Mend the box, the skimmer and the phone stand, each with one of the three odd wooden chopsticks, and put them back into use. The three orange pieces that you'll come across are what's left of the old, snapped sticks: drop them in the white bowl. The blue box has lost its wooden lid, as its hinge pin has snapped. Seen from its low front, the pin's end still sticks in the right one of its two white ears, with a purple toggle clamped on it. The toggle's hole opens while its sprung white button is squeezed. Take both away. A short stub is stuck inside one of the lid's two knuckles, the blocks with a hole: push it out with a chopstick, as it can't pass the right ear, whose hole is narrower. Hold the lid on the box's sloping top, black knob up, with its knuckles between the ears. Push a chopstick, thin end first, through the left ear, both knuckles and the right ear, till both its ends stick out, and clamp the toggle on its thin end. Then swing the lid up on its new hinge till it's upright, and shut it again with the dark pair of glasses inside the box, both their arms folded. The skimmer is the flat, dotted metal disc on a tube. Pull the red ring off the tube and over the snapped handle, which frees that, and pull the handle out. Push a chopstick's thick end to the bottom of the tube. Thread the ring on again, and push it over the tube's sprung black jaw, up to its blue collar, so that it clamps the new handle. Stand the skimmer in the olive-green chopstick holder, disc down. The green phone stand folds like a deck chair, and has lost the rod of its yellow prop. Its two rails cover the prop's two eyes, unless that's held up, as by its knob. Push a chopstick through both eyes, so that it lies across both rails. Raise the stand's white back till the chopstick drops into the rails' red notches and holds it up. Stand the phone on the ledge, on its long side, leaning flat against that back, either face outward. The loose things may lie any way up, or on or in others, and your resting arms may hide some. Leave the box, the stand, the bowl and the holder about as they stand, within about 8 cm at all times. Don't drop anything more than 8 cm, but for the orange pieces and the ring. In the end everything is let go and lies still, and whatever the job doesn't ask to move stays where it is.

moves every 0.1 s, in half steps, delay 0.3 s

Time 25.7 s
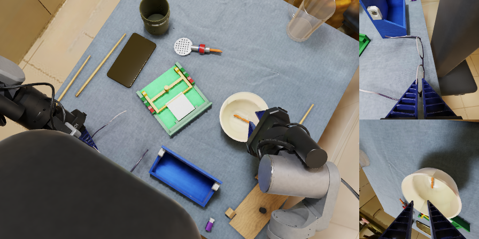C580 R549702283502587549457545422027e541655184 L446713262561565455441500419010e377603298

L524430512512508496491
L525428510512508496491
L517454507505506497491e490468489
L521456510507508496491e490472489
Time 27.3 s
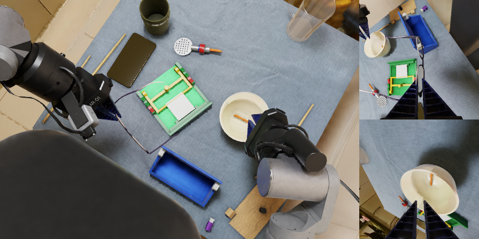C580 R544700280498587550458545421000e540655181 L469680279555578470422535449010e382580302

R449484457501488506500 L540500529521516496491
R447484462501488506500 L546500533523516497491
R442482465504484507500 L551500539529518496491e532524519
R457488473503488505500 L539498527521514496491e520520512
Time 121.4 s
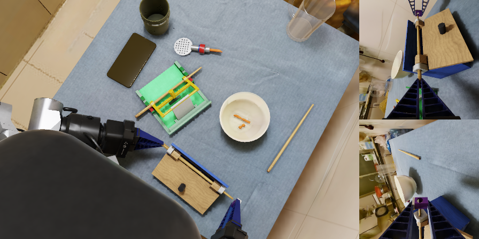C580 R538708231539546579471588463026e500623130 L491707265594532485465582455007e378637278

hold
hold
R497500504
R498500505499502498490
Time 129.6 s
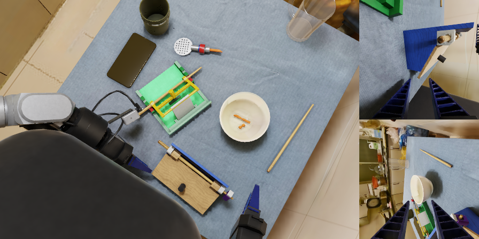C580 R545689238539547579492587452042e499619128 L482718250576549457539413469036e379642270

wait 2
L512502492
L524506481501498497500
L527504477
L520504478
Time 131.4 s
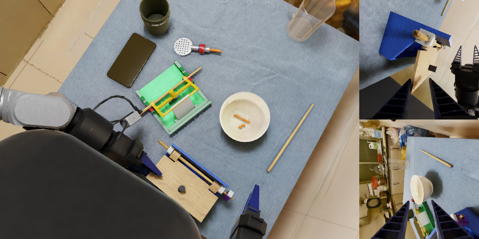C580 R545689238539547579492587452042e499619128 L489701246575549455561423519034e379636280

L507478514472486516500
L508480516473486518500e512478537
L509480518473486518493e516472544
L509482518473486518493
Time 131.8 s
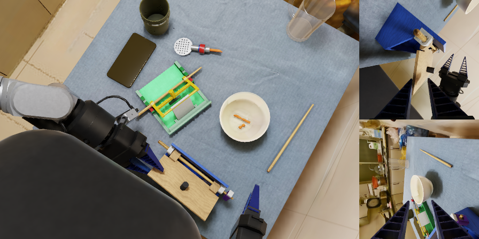C580 R545689238539547579492587452042e499619128 L491696249574549453567439542031e380633286

L509486518473484518494
L510488520474484520500
L511490521472486521500e539452563
L511494526474488520500
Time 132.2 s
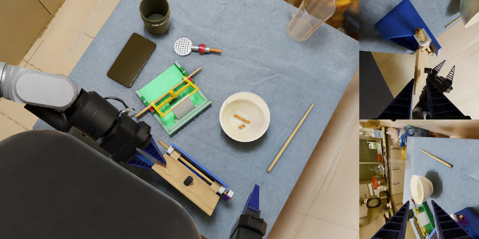C580 R545689238539547579492587452042e499619128 L493692252573548451568456559024e384628292

L512496523478488518500
L510498520481488516500e530470532
L506500517485490514500
L501502511493496508500
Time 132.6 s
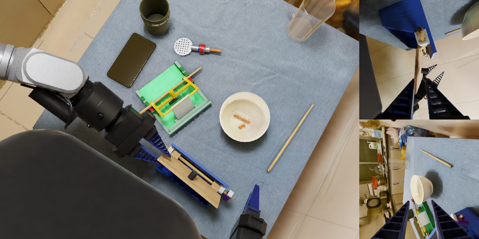C580 R545689238539547579492587452042e499619128 L495690256571548448566480572023e389622300

L502500508494496505494
L502500508492494506494
L504502512493494508500
L504502512491494509500e519482515
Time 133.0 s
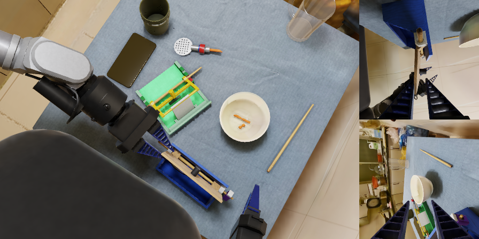C580 R545689238539547579492587452042e499619128 L497689258570548448563492577019e394618305

L504502512490494507500
L503502510494494505500
L502502504
Le508492507
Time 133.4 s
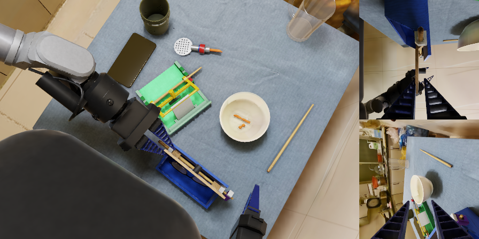C580 R545689238539547579492587452042e499619128 L498689260570549447560499580017e396617306

Le508492507
hold
hold
hold
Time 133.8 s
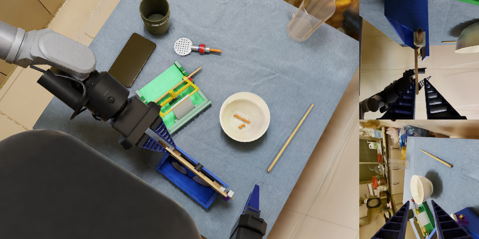C580 R545689238539547579492587452042e499619128 L498690260570549448559501581017e397616307

hold
hold
hold
L495500489512508492500
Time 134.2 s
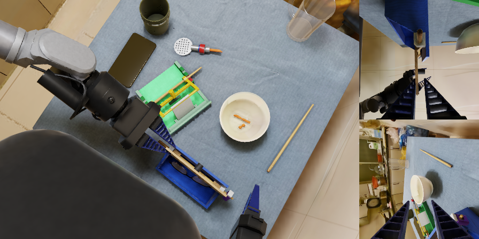C580 R545689238539547579492587452042e499619128 L498690260570549448559501581017e397616307

L487500480523518484500
L483502475528518481505
L485506479529516478505
L485508476528516479505e487508491
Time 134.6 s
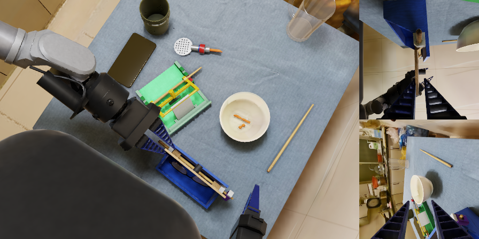C580 R545689238539547579492587452042e499619128 L497690258570549447564491576017e396616307

L486510478528514479500e489508492
L484514477528514481505
L484516477527514482505
L487516480528516481505
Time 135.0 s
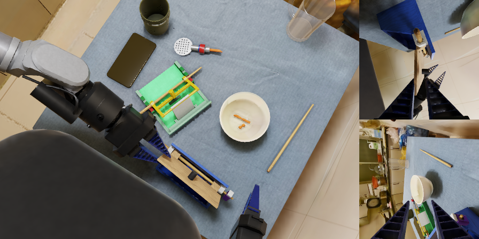C580 R545689238539547579492587452042e499619128 L494692253572549451569461561024e393618304

L491516482528516481500
L492518484528516481500
L492520484528516481500
L493522486528514481500
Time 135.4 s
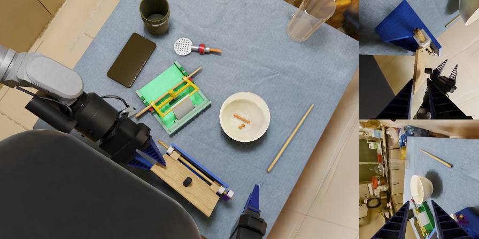C580 R545689238539547579492587452042e499619128 L491695250573549452568442544029e390621302

L494522488528514481500
L495528489531514482505
L495532491531514482505
L495540491529514483500
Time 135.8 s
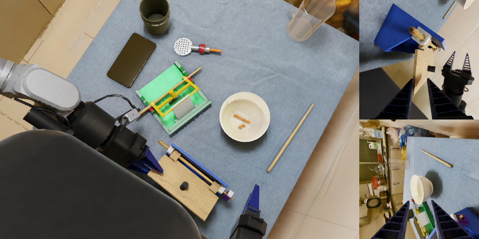C580 R545689238539547579492587452042e499619128 L489700246575549455562423518030e388626297

L495546494528514484500
L495550494528514484500
L494550496528516485500
L496546502527516486500
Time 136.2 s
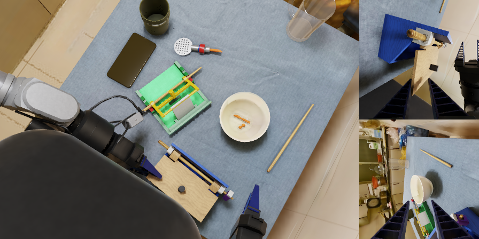C580 R545689238539547579492587452042e499619128 L489708244576549457551414493033e386632291

L500540509525516487500
L498534510516510492500
L497528508509504495500
L480514517
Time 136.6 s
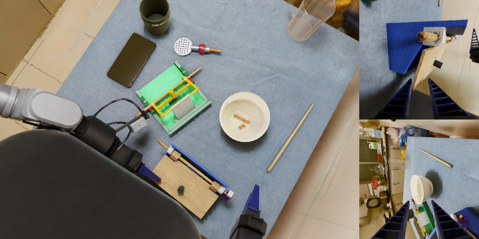C580 R545689238539547579492587452042e499619128 L488716245576549457540413472033e386638285

L464502527
L455488539501498502516
L451474541503496501516
L470480524502498499510
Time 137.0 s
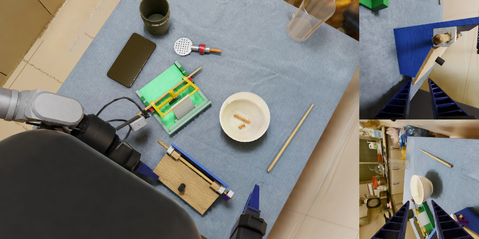C580 R545689238539547579492587452042e499619128 L485718248576549458538413469033e384638283

L483484524509488500500
L485480537518476500500e458464488
L480476540524472499500
L482476539525470501500
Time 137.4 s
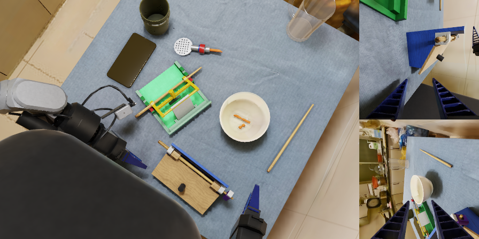C580 R545689238539547579492587452042e499619128 L478714256579551467541415466049e375631281

L482476540523470502500
L482476540523470502500
L485480546524472503500
L486480548523476506500
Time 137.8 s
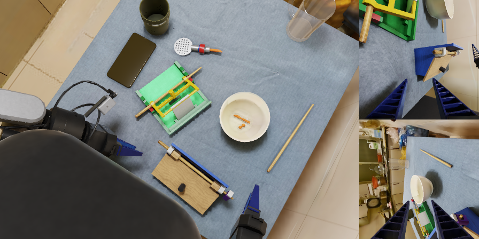C580 R545689238539547579492587452042e499619128 L474710266583555495549422461049e368625276

L492482554523480511540
L495486552522482513540
L501488560523486518540e517500534
L503492563521488523521e526506538
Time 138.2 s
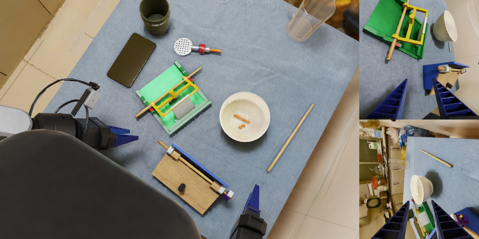C580 R545689238539547579492587452042e499619128 L472707277578559520561433458072e366623275

L509494570518492527509
L512498568514496527500
L513496547509498518500
L507502548506500520500
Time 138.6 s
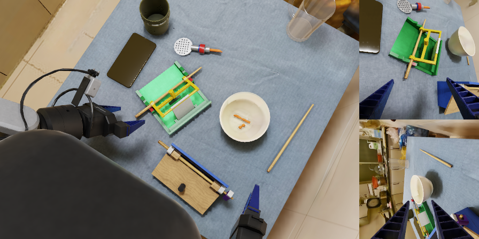C580 R545689238539547579492587452042e499619128 L471706291564569535576452455102e371623283

L501512558506500529500
L503504555506500520500
L498510548501502520500
L486522561498504528500
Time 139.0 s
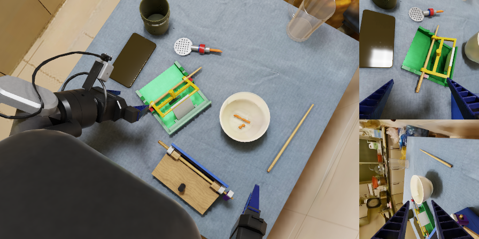C580 R545689238539547579492587452042e499619128 L472707302551577538583468454102e379622292

L493514557502502521500
L489518553498502521500e529496521
L483528547492504524500e532494522
L488520560498502521500
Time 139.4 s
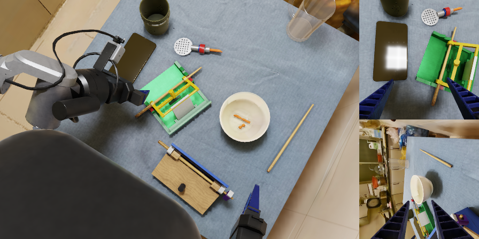C580 R545689238539547579492587452042e499619128 L470710311540584537586480453102e385621299

L494510532499500512500
L492510524498500510500
L489514523495502512500
L492512529497502511500
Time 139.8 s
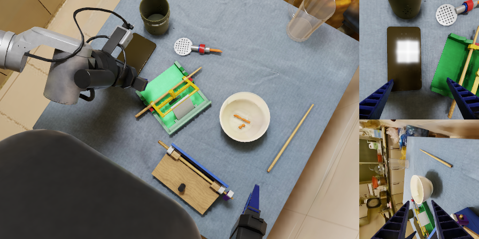C580 R545689238539547579492587452042e499619128 L467715319528591532587491451102e391619303

L496510522498500510500
L495508516499500507500
L496506513498500505500
L497506511498500505500
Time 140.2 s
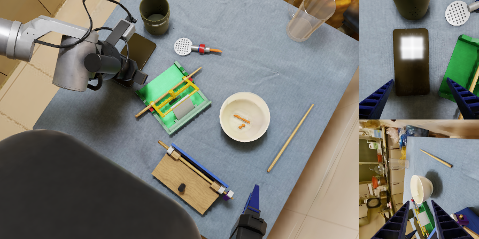C580 R545689238539547579492587452042e499619128 L466717323521593530587496451102e394619305

L498504510500502504500
L496506509498502505500
L496506509
L497504511499500503500
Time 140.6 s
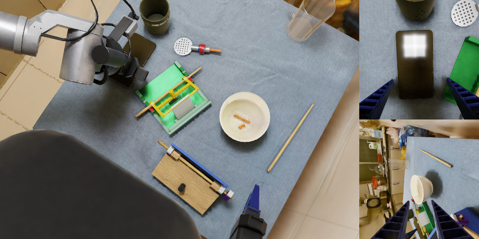C580 R545689238539547579492587452042e499619128 L465718325518594529587498450102e397619306

L498504505
L501502502
hold
hold
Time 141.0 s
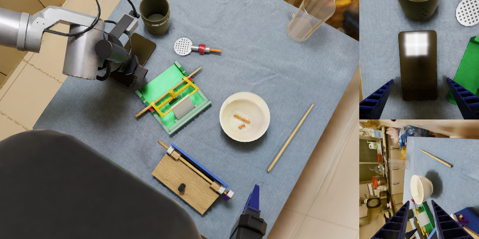C580 R545689238539547579492587452042e499619128 L464719327516595528587500450102e398619306

L504512503
L504522507
L503522510
L500520509
L501516506
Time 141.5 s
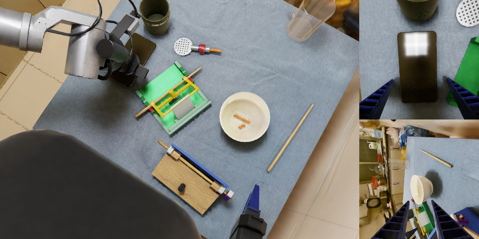C580 R545689238539547579492587452042e499619128 L465721327517595528586500450102e399620306

L498514505500498500500
L499508503
L498508501
L501510502
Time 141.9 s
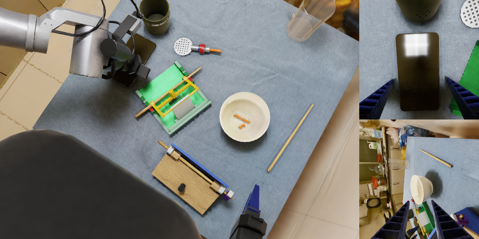C580 R545689238539547579492587452042e499619128 L465724329516595528587500450102e400622306

L499512503
L499510503
L499508503
L500504500500500500460
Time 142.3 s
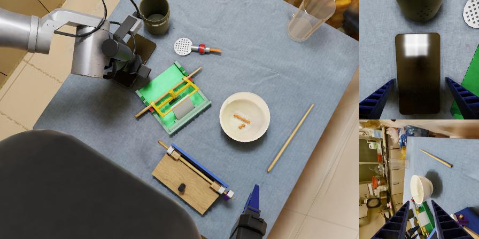C580 R545689238539547579492587452042e499619128 L466726329516595528587499451102e401622306

L498502501500500500460
L498502501500500500460
L498502501500500500460
L497502499500500500460
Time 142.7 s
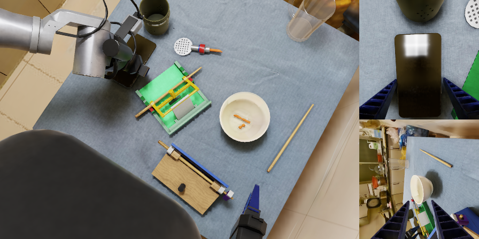C580 R545689238539547579492587452042e499619128 L466727329516595528587500451083e401623306

L497502499500500500460
L498502501
L498502501
L497502499
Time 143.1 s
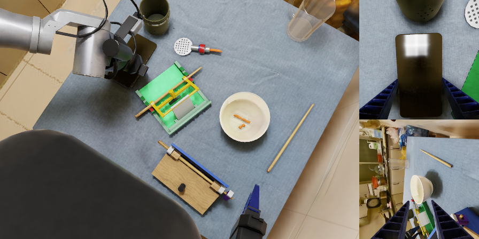C580 R545689238539547579492587452042e499619128 L465726329516595528587500451083e400621306

L497502499
L499472498
L501442497500502500490
L508452503
L521456489501512497490
L521448471499520498490
L525448474499518498490
L527450473499520498490
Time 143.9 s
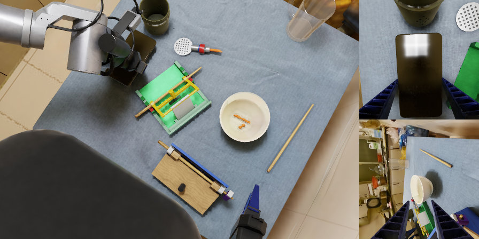C580 R545689238539547579492587452042e499619128 L467717327518595526584499446083e399617307

L533446468499524498490
L535446467498524496490
L535446467498524496490
L532442466499526498490e503486505
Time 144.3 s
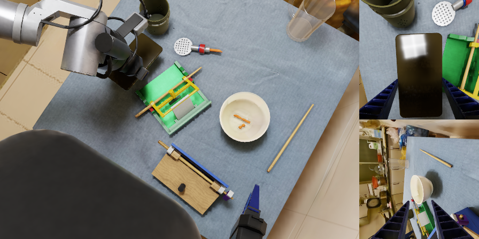C580 R545689238539547579492587452042e499619128 L472707320522595522574498433083e399612309

L533444468499524498490e505488504
L534446465498524496490
L535444462498526496490
L533444468500524496490
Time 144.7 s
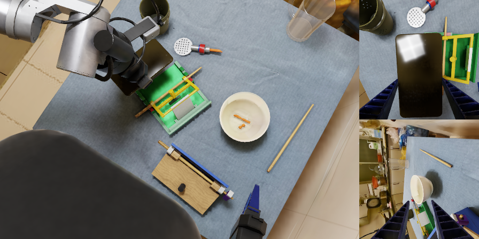C580 R545689238539547579492587452042e499619128 L478696312526595515561496421083e400609311

L532446470501524497490
L535446467499526498490
L535448468498524496490
L541452470498528496490
